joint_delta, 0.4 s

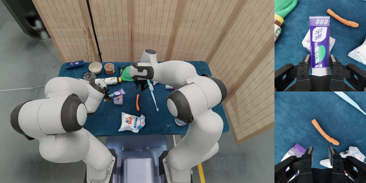R joints 25 12 0 -125 17 131 11, 466 14 164, -17 17 -97, -68 -73 -1, 31. L joints -36 -12 39 -162 -57 159 67, 403 229 137, 28 -41 -87, -83 -56 0, 36. Camera -148 27 1128, 52 0 -85, 3 -100 2

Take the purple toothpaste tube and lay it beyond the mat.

R478535499519470492374501 L548517556520529463532464
